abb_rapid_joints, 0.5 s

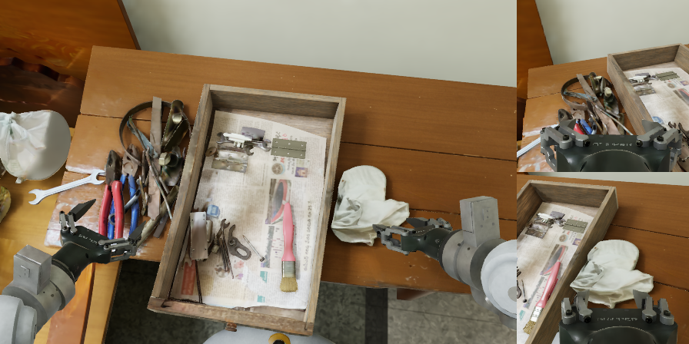R joints -119 -25 52 141 119 -8 34, 337 -155 130, 44 32 -84, 33 -93 -18, 67. L joints 129 -71 -75 -137 -28 30 31, 302 339 138, 79 -22 -57, -29 -96 -2, 102. Camera 89 61 951, 36 4 -93, 12 -99 0
T_ROB_R: MoveAbsJ [-119.3,-25.0,52.1,140.9,119.2,-8.0,33.9], vmax, fine, tool0;
T_ROB_R: g_MoveTo 67.4;
T_ROB_L: MoveAbsJ [129.4,-71.1,-74.9,-136.8,-27.9,29.6,31.3], vmax, fine, tool0;
T_ROB_L: g_MoveTo 101.8;

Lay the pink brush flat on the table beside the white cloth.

T_ROB_R: MoveAbsJ [-133.7,-51.8,74.7,142.2,143.6,10.2,51.5], vmax, fine, tool0;
T_ROB_R: g_MoveTo 52.5;
